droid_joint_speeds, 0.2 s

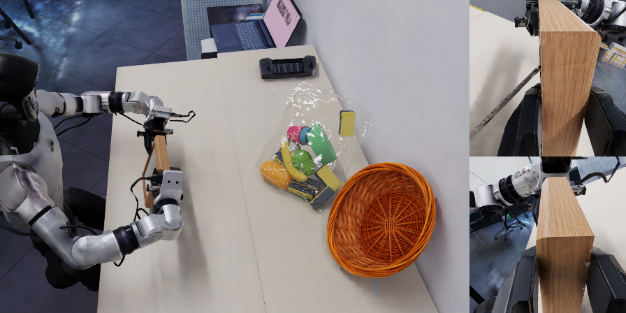R joints -49 -48 33 21 64 19 74, 298 -54 162, -2 100 -2, 93 1 -37, 28. L joints -48 45 -28 19 -53 27 -74, 291 33 147, -7 -99 -9, -93 3 38, 28. Camera 328 -782 979, 15 66 -73, 97 -23 -1

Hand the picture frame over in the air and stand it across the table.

[0.03, 0.00, -0.01, -0.03, -0.01, 0.00, -0.01, 1.00, -0.03, -0.01, -0.02, 0.04, 0.00, -0.02, -0.01, 0.23]
